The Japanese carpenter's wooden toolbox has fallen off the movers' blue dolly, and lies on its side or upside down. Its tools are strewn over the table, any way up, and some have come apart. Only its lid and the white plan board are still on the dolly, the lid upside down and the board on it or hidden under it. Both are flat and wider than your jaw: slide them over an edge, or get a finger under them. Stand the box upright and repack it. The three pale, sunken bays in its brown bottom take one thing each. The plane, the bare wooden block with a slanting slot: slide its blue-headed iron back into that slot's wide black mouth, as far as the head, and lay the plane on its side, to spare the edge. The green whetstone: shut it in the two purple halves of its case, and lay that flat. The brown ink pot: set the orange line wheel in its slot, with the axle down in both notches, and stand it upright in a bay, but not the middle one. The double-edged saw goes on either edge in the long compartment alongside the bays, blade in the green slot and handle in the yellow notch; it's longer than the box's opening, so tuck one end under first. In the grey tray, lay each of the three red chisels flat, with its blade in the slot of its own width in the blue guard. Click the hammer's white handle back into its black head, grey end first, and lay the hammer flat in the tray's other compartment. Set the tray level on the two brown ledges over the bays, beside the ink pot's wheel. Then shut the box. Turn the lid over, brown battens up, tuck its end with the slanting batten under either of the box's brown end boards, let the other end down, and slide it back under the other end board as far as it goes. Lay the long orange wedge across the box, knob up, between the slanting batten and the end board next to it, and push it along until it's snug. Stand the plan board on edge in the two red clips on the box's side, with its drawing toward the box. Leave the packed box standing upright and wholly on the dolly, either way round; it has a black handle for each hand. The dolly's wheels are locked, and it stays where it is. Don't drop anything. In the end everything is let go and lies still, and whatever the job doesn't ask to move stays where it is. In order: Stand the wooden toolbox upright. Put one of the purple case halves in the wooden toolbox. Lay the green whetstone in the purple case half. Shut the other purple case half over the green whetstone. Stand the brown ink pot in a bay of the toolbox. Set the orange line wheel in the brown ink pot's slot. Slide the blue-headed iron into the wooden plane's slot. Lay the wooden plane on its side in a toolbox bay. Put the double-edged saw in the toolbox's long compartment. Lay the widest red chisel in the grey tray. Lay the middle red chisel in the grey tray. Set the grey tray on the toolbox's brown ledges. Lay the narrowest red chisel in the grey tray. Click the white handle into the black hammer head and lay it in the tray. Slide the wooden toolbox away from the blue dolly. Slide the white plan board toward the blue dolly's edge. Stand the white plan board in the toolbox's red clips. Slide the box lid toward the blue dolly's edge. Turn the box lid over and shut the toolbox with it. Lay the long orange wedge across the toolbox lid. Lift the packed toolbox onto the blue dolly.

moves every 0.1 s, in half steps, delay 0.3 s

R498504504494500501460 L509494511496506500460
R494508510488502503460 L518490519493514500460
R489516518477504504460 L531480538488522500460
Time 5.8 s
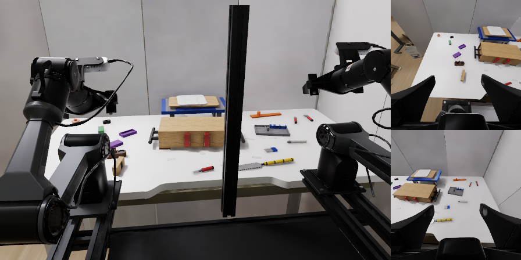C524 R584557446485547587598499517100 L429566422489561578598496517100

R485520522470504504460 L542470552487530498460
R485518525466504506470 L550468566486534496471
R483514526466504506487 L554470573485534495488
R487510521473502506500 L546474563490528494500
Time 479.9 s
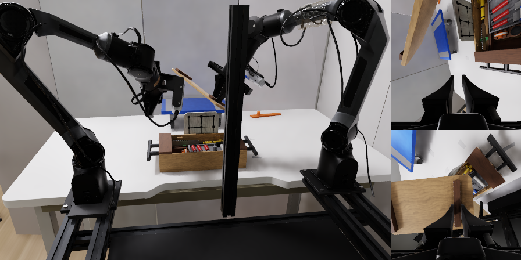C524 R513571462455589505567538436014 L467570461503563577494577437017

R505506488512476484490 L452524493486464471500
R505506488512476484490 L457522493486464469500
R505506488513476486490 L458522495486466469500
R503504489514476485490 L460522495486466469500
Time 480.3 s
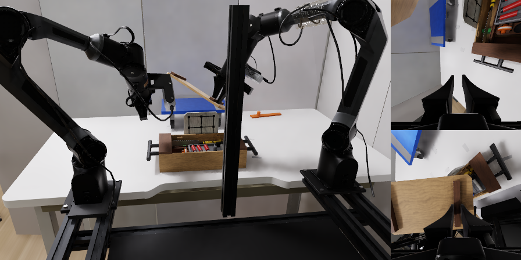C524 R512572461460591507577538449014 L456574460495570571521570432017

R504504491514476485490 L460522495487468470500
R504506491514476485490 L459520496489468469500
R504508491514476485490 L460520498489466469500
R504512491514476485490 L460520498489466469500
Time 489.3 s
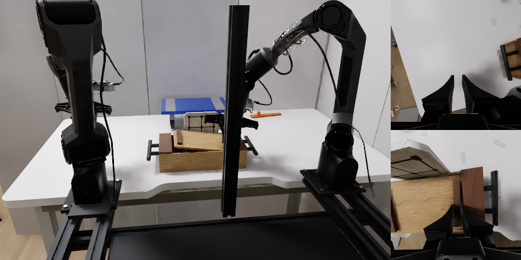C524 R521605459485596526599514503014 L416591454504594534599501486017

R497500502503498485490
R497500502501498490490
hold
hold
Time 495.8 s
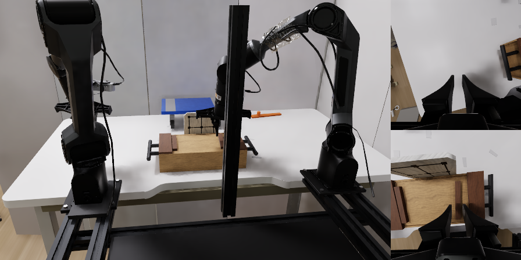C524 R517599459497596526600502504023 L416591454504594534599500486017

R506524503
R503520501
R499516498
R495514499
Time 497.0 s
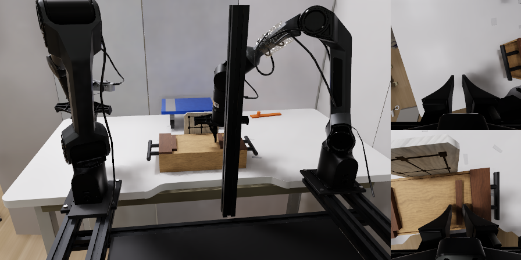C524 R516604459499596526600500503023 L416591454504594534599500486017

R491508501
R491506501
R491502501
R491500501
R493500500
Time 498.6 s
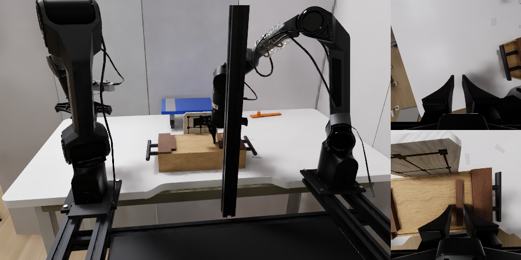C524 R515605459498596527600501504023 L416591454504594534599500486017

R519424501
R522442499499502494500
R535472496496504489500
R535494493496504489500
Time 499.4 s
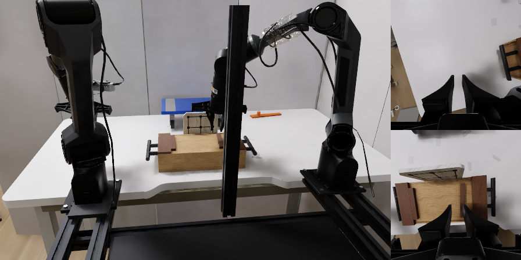C524 R513594460492596528600506505023 L416591454504594534599500486017

R518500499499502494500
R509500499
R507502500
R504502500
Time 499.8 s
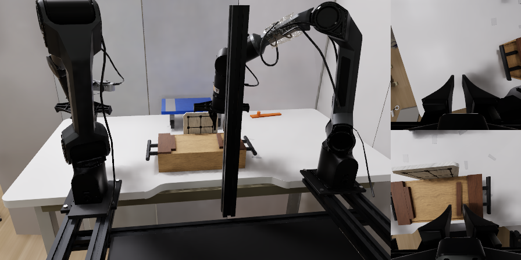C524 R515593459496596527600503505023 L416591454504594534599500486017

hold
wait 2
R510486513502500499510
R515470526503500501510
R525448543504498500505
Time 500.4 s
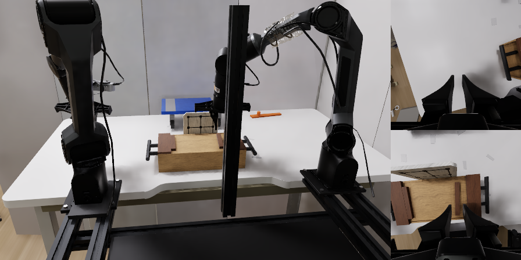C524 R516593459497596527600502505023 L416591454504594534599500486017

R528432556505496501500
R529436566505494501500
R531446570506492503500
R531458570505492501500
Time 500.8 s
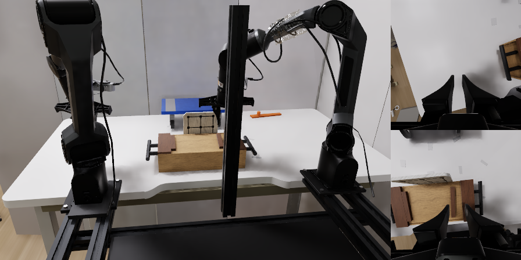C524 R520588463498596528600501504033 L416591454504594534599500486017

R530478572508492502500
R530494575508492502500
R529504578508490502500
R527514579509490504500
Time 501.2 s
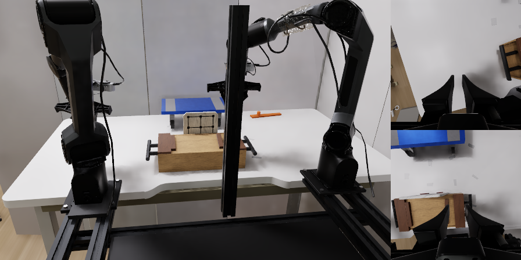C524 R526581475498595530600501506033 L416591454504594534599500486017

R527522579509490504500
R529530578506490503500
R529534578505490501500
R529534578505490501500
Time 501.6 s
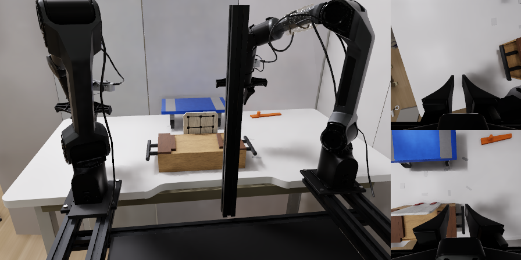C524 R533581487496594534600501509033 L416591454504594534599500486017

R529532578508490502500
R527528579509490504500
R527526582511490503500
R526524584511492503500
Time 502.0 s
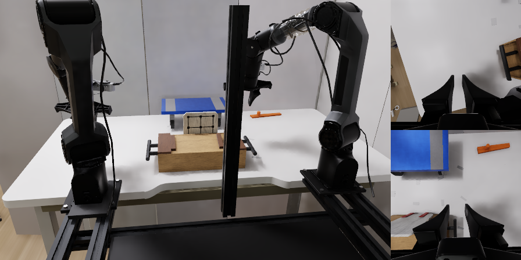C524 R541586499495593535599501512033 L416591454504594534599500486017

R525522587511492503500
R526520589511492503500
R526520589511492503500
R528520588512492505500
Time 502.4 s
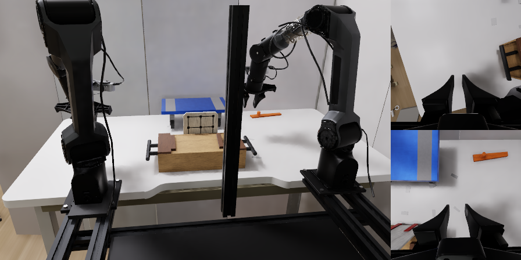C524 R547592510494592538599501515033 L416591454504594534599500486017

R529520590512492505500
R529520590513492502500
R529520590513492502500
R531520589513492502500
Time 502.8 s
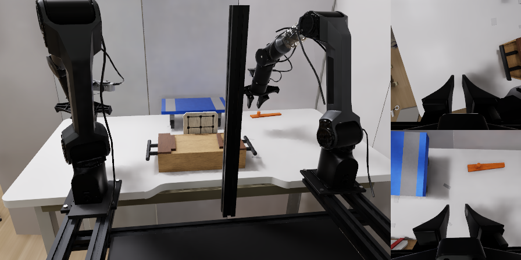C524 R554597522492591540598501518033 L416591454504594534599500486017

R532518588513492502500
R531518586513492502500
R527514579511492503500
R524512569511494503500
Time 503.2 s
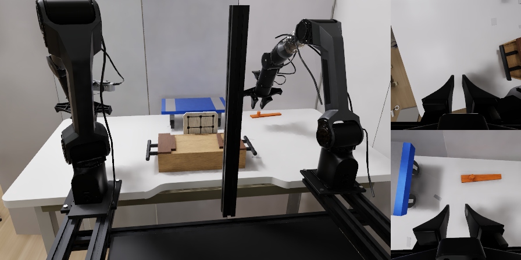C524 R560602535490590542598501521033 L416591454504594534599500486017

R518508559510496501500
R510504541507496500500
R507502535507496500500
R506502534507498500500
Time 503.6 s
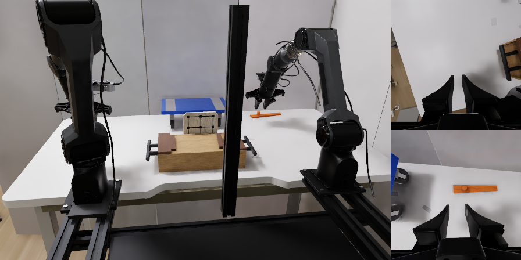C524 R565606545487589545597502524033 L416591454504594534599500486017

R507502533505498501500
R508502530
R506502527
R505502525505498501500
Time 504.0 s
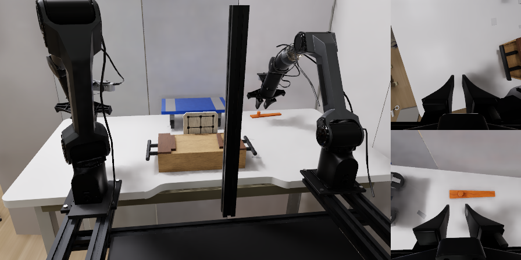C524 R567607550487588546597501526033 L416591454504594534599500486017

R505502525
R504502523
R500498521
R500498516
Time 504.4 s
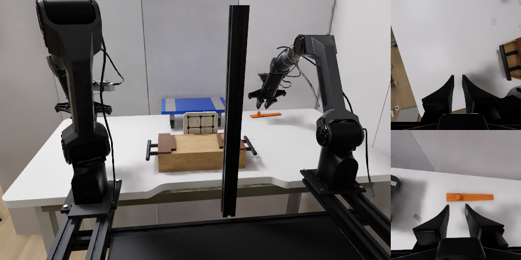C524 R569608552486587546596501526033 L416591454504594534599500486017

R498496513
R497496511
R497496511
R497496511
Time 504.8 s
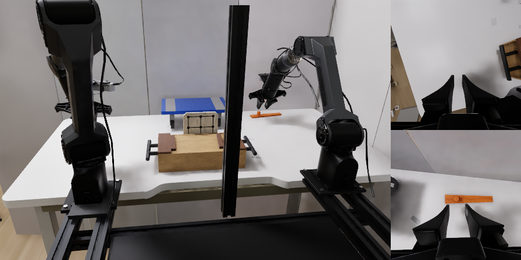C524 R569608554486587547596501527033 L416591454504594534599500486017

R498498508
R499498505
R499500505
R499498505
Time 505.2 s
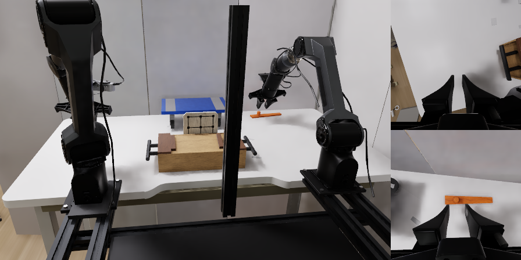C524 R569608554486587547596501527033 L416591454504594534599500486017

hold
hold
hold
R494512510
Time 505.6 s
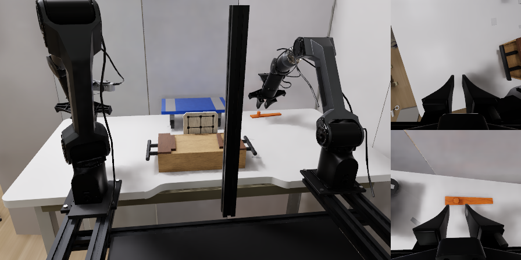C524 R569608555485587548596502527033 L416591454504594534599500486017

R491522517502498499500
R489530518
R491522512
R492518509
R492514509
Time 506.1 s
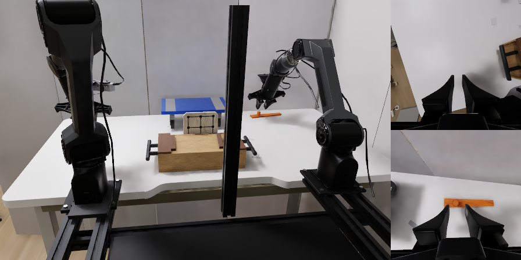C524 R569610557485586548596501527033 L416591454504594534599500486017

R493514511
R493514508
R493514508
R493514508
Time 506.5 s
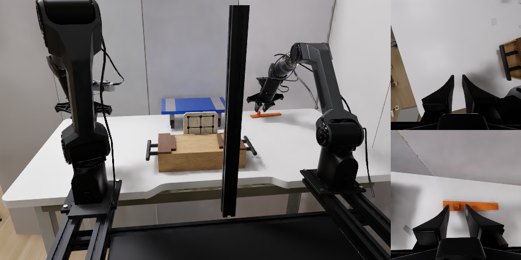C524 R568614558485586548596501527033 L416591454504594534599500486017

R494512506
R495506503
R497502502
R497498502
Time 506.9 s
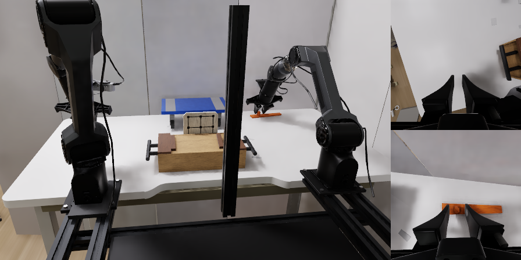C524 R568616560485586548596501527033 L416591454504594534599500486017

R496498500
R496500500
hold
hold
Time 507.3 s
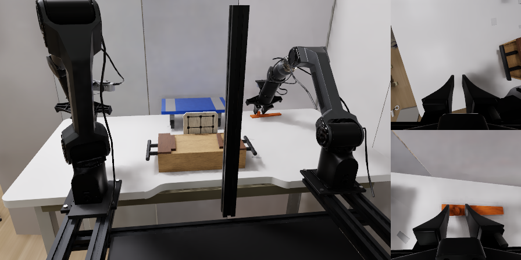C524 R568617560485586548596501527033 L416591454504594534599500486017

hold
hold
R502502499500500500467
R501500497500500500467
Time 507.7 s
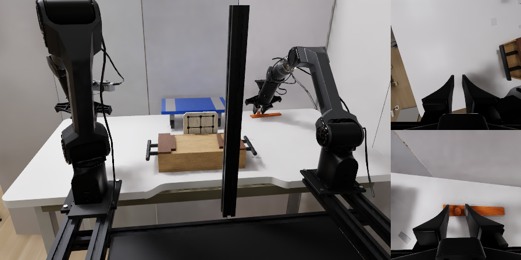C524 R567617560485586548596501527033 L416591454504594534599500486017

R501500497500500500482
R501500497500500500487
R501502497500500500487
R501502497500500500487
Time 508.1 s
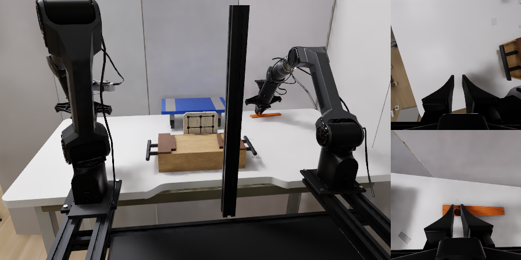C524 R567617560485586548596501527013 L416591454504594534599500486017

hold
hold
hold
hold
R500480496
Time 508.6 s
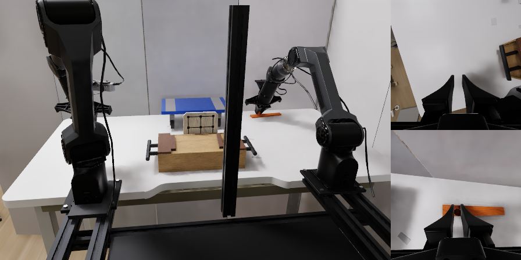C524 R567617561485586549596501527013 L416591454504594534599500486017

R500458493
R491448468499492498490
R481444447499484498490
R479458452501482497490
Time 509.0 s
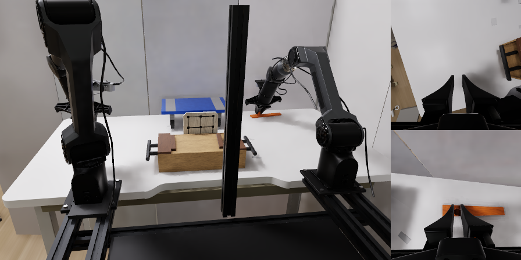C524 R567616560485586549596501527013 L416591454504594534599500486017

R473470446502480499490
R471476438503478501490
R468476429503474501490
R474476455504480502490
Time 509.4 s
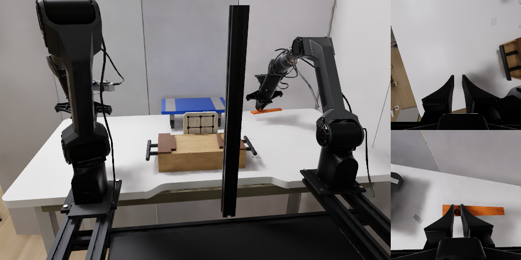C524 R565609552483587546594500534013 L416591454504594534599500486017

R473474453504480502490
R471474445505480501490
R469474430504476500490
R475478452504482500490
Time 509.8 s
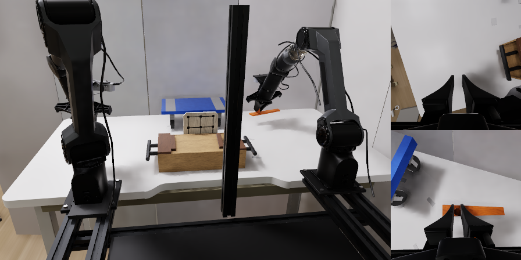C524 R561607541477588543589501545013 L416591454504594534599500486017

R475478452503482501490
R472476444503480501490
R467476431503474501490
R473480449503480501490
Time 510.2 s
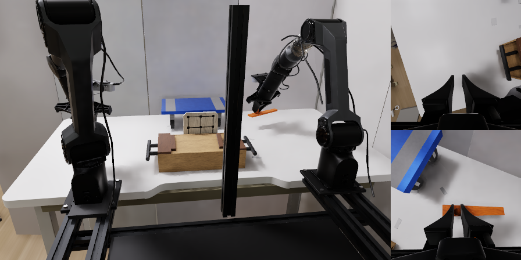C524 R557604530472587540583501555013 L416591454504594534599500486017

R473480446502480503490
R471478438501478502490
R466476425501474502490
R472482444501480502490
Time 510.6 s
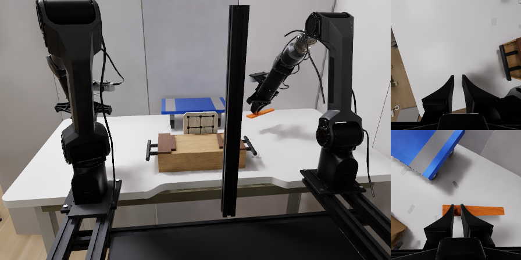C524 R553601520468587537576501565013 L416591454504594534599500486017

R473484442499480503490
R471482434499478503490
R466480421498474501490
R473484442498480501490
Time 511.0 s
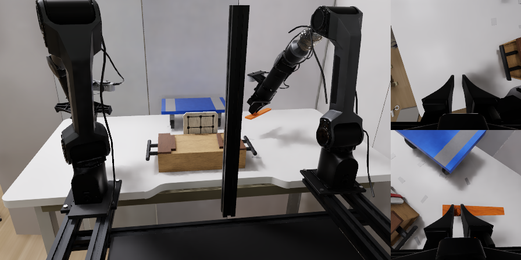C524 R549598510464587534568500573013 L416591454504594534599500486017

R472488440498480501490
R471488434498478501490
R466488421498474501490
R472490440498480504490
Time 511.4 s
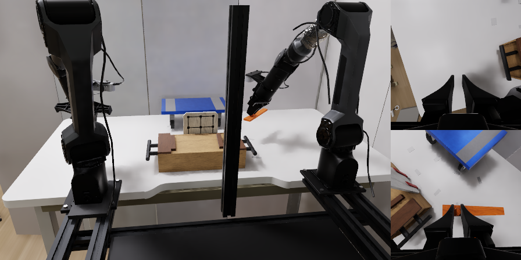C524 R545595499460587529559500581013 L416591454504594534599500486017

R474492439498480504490
R470492432499478503490
R465490419498474501490
R474492439498480501490
